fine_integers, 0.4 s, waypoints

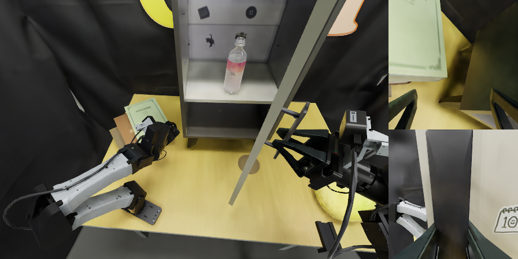R 146 -68 503, 9 99 14, 100 -9 -1, 29. L 281 310 183, 85 25 -46, 52 -55 65, 88. Camera -111 1 781, 58 26 -77, 41 -91 0
14587,-6828,50315,-11708,-10658,-13346,2947,28130,31042,18318,20991,13105,14452,8838

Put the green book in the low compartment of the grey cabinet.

14731,-8747,50048,-11623,-10765,-13368,6828,29193,31273,16866,15330,15822,15953,8830
